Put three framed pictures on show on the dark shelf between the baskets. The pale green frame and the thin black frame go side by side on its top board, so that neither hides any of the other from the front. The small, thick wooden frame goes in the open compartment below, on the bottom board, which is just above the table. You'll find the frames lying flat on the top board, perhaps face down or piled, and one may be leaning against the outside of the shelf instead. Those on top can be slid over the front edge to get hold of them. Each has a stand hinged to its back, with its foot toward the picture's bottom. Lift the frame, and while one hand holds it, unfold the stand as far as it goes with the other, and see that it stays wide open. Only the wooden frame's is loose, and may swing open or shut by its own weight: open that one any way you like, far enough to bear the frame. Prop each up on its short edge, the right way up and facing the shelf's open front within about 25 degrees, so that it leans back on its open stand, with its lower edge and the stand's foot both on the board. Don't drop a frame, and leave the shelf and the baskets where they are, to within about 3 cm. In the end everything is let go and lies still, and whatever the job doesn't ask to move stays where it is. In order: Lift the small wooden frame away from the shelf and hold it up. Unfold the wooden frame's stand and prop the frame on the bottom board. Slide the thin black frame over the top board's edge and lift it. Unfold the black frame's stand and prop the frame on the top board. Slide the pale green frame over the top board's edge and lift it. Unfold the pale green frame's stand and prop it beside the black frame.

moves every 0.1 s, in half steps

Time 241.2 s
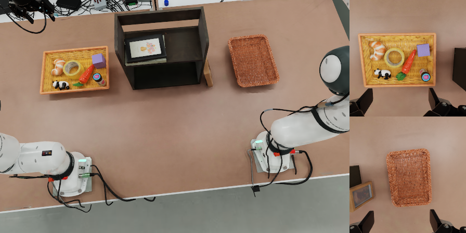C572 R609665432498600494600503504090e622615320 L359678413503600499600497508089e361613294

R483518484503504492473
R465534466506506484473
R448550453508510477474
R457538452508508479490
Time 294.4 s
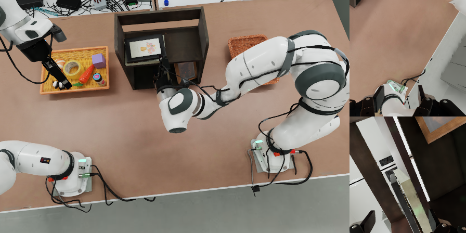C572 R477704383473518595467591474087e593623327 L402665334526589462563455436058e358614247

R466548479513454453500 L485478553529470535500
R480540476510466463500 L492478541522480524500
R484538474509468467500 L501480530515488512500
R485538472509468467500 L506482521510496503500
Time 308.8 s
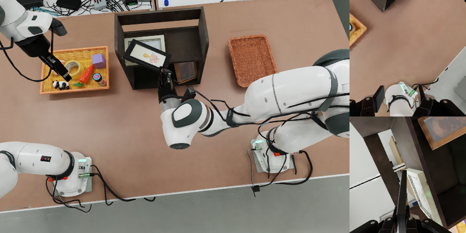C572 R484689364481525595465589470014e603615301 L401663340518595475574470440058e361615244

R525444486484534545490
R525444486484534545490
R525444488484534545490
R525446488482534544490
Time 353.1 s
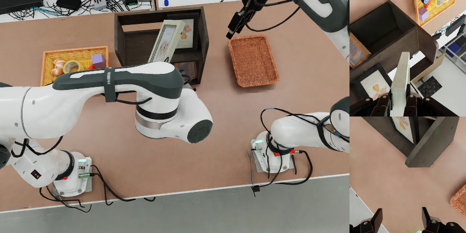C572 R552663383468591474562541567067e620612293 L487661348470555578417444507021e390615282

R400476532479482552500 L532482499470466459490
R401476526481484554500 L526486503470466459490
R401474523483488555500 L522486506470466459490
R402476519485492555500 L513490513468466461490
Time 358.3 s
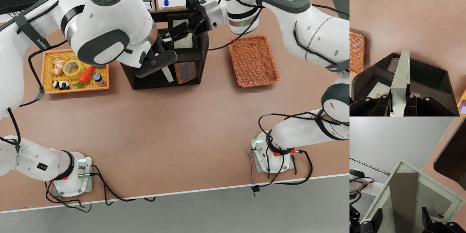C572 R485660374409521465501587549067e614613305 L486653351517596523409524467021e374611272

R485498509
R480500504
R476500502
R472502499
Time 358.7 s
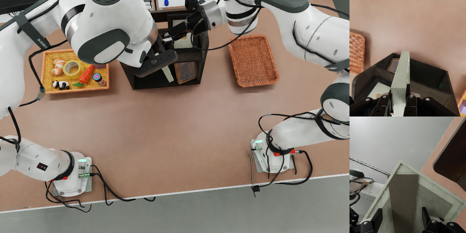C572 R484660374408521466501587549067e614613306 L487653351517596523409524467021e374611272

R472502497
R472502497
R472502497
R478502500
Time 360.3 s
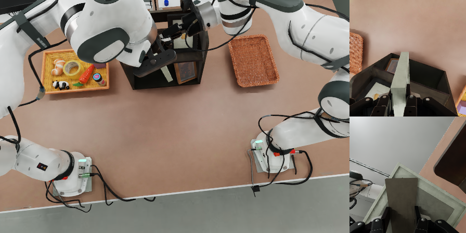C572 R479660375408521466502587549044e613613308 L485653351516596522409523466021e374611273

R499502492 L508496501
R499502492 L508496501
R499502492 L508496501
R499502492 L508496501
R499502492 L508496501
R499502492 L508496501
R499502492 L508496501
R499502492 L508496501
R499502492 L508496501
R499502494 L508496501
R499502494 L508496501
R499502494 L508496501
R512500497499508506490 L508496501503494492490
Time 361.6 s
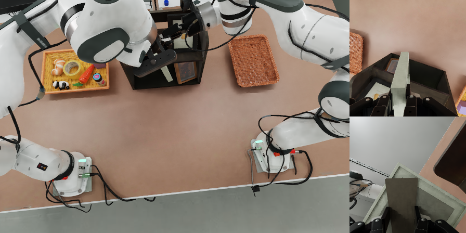C572 R479660375408521466502587549044e613613308 L486653351516596522409523466021e374611273

R526496503499518512490 L510496501503488488490
R536496503500528516490 L510498501503482486490
R550494503502536518490 L510498497504480484490
R558494500502540518490 L509498491504480484490
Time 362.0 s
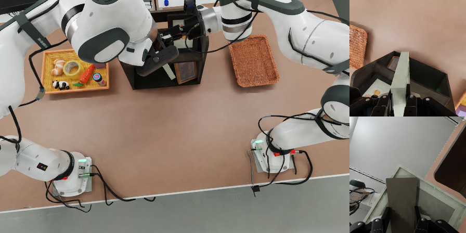C572 R480660376404512476499588548044e614613304 L487653353519595524414528458021e374611273

R565492496504540517490 L505498488502478484490
R559494494503530510490 L500498484501484488490
R557498490503526510490 L495500485501484488490
R553500491503526510490 L491502487501484490490
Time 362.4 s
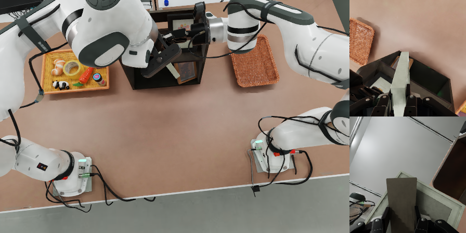C572 R483659377401505491500588548044e618612296 L489652352523594526419533452021e374611271

R551502493503524510490 L487502491501482490490
R551504491503526510490 L487502491501482490490
R553502489505526511490 L485502492501482490490
R553502489505526511490 L485500492501482490490
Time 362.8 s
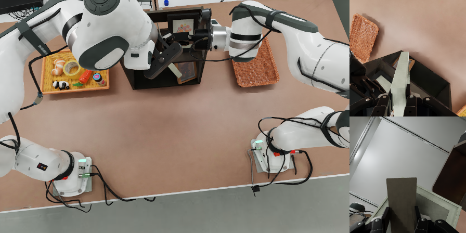C572 R486659377400498502500588547044e620612291 L490653352525593527424536445021e373611270

R550502487505520507490 L482500494503486492490
R543502488506512503490 L480500494503490494490
R537502490506508501490 L478500496502494496490
R533502491504506498490 L476498500502494498490
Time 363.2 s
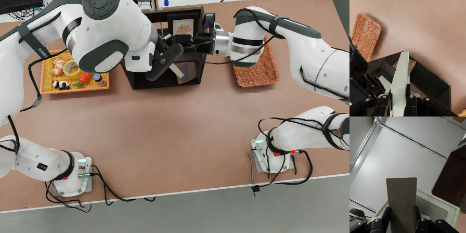C572 R487659376400496507500588547044e621613288 L491653351526592528427538443021e372610268

R533502493504506498490 L476498500
R533502493504506498490 L476498502
R531502493504504498490 L476498502
R527502495506504499490 L478498502
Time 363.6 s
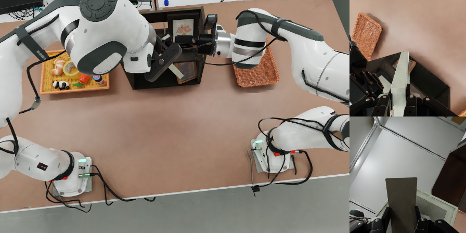C572 R490659376400496509500588547044e622613286 L490653351527592528428539442021e372611267

R518500496 L482498504
R512502499 L483500506
R506500503504500498460 L487504507
R498494502502498500465 L496508504
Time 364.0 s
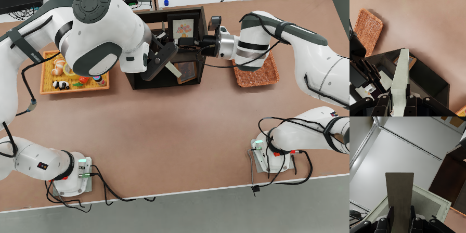C572 R493660375401497511502587549028e623614283 L487652352526592531429540441021e371611264

R492492499502498502471 L504510496
R500500500500500500475 L500500500500500500490
R500500500500500500491 L500500500
hold
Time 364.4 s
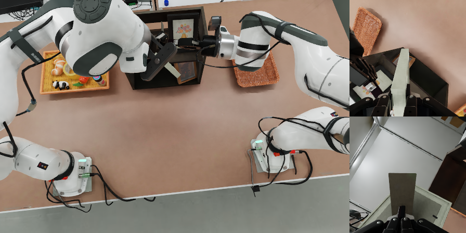C572 R493660375401497511503587549001e623614282 L486653352525592530429539441021e371611264

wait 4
R514500497
R528500497
R528500497
R535498493500498500540
R535498491498498502540
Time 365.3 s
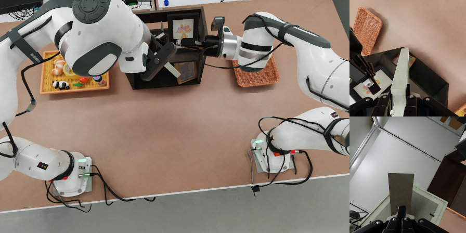C572 R496661376401497512503587550008e624614280 L486652352526592531430539441021e371611264

R533498491498496500540
R525500490498496500540
R523500490498496500540
R523500490496494500528
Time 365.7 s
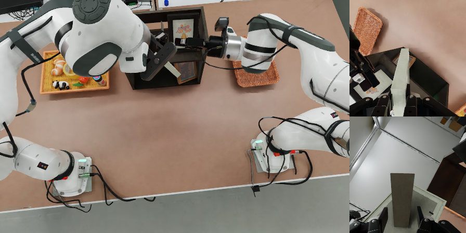C572 R499660375401496513503586550057e625615278 L486652352526592531430540441021e371611264

R525500490496494500516
R527500493496494500500
R523500492496494498500
R515500491496494498500
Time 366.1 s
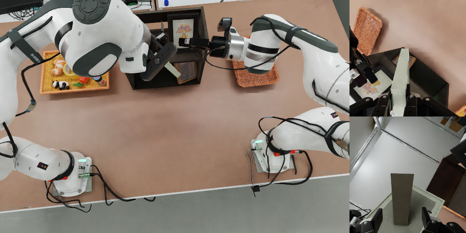C572 R501661375401496513503586551067e626615277 L486652352526592531430540441021e371611264

R511500491496494498500
R507500491496494500500
R507500491494494499500
R507500493494494499500
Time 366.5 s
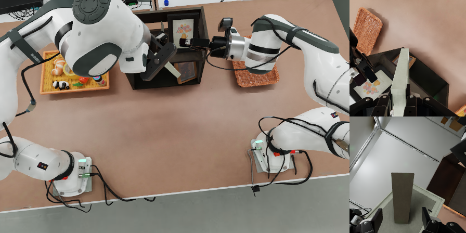C572 R502661375401496512503586550067e627615276 L486652352526592531430540441021e371611264

R505500494
R502498496
R500498496
hold
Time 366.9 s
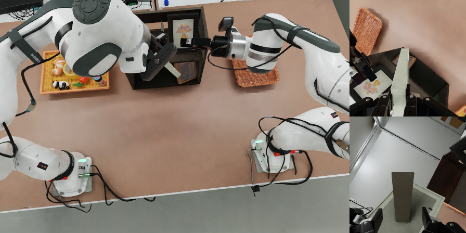C572 R503660375401497511502587549067e627615276 L486652352526592531430540441021e371611264

hold
hold
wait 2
R484500498501488492500
R470500497500476484500
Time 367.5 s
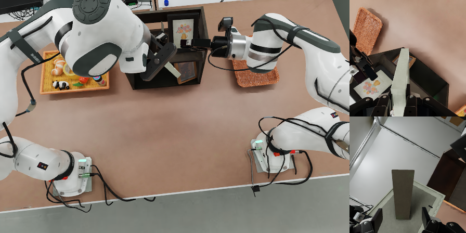C572 R503661373400499507503587549067e627615276 L486652352526592531430540441021e371611264

R455496504498466480500
R442492514496464478500
R433498528496462478500
R428506537494460477500
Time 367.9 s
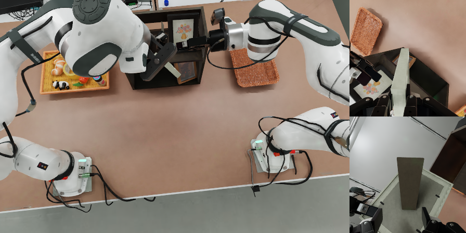C572 R498659368402513488505587550067e625614282 L486652352526592531430540441021e371611264

R426508541494460479500
R425508545492460479500
R425506543492460479500
R426504541494458479500
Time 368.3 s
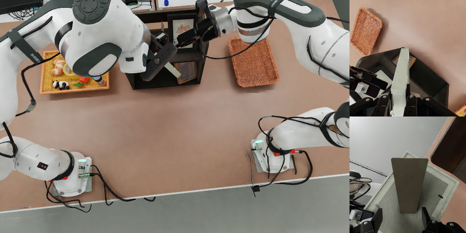C572 R491660369409526468507587549067e619612296 L486652352526592531430540441021e371611264

R426502537494458479500
R426500537494458481500
R424500533494458481500
R428500533493462485500
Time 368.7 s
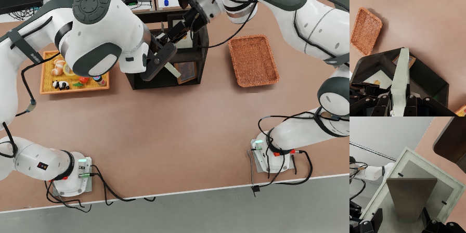C572 R485660369422537450509586550067e613614311 L486652352526592531430540441021e371611264

R435500532493468489500
R447500531492480495500
R459500528494488501500
R470500523496494504500
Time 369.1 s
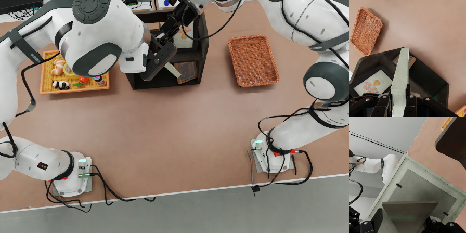C572 R480660371429540442509587548067e608617322 L486652352526592531430540441021e371611264

R476500518498496504500
R475504510498496504500
R471506505498496504500
R468508503498496504500
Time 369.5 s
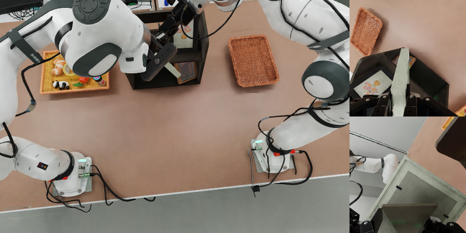C572 R480660371429540441509587549067e607617323 L486652352526592531430540441021e371611264

R466510503
R466510501
R464512500
R467510505
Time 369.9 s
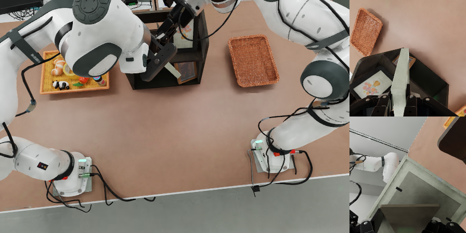C572 R478661369430539440508587548067e606618323 L486652352526592530429540441021e370611264

R471508509
R471506509
R471506509
R473506507
R477504506 L504496500
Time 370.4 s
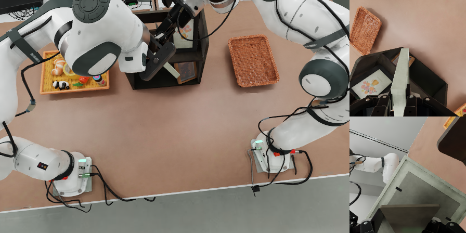C572 R477662370430539440508588548067e606618325 L485653352525592530430539440021e370611264

R480502504500500504460 L506496499
R482500504500502504460 L508494497
R484500502500502504460 L510494497
R487496493500498504460 L508498501
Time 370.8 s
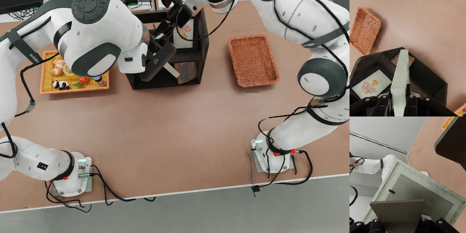C572 R476663371429539441508587548045e605619326 L485653352525592530430539441021e370611263

R489494493500498504460 L508498503
R491494493500498504460 L508498503
R491494493500498504460 L508498503
R491494493 L508498503
R491494493 L508498503
R491494493 L508498503
R491494493 L508498503
R491494493 L508498503
R491494493 L508498503
R491494493 L508498503
R491494493 L508498503
R491494493 L508498503
R491496493 L508498503
R491496493 L508500503
R491496493 L508500503
R502490502501508510490 L510498503500494496490
R511484509501520514490 L510498503499488492490
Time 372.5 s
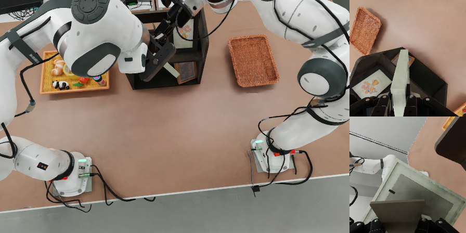C572 R476662371429539441508587548045e606618325 L485652352525592530430539440021e370611263

R521480516502530520490 L512498503499480488490
R532478517504538524490 L512500501499476486490
R545480514504542524490 L512502497499474486490
R553480513504542524490 L509504495499474486490
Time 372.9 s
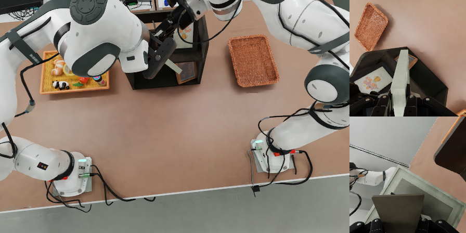C572 R475661374418532452507588547045e608616319 L487652353528590532439543434021e370611263

R551484509504534518490 L505506492499480490490
R550484507504532518490 L503506492499480490490
R550486507504530518490 L496506496499480492490
R549486511504530518490 L488508499497478492490
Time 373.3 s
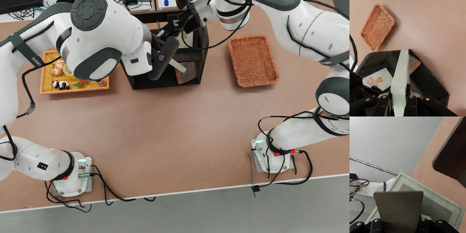C572 R478660374411527463507588547045e612614310 L490651352531589534445546431021e370611262

R551488511504530518490 L482510498497476494490
R553488511506532519490 L478510500497472494490
R555488509506532519490 L474512499497472494490
R553488509507524515490 L470512501498474498490
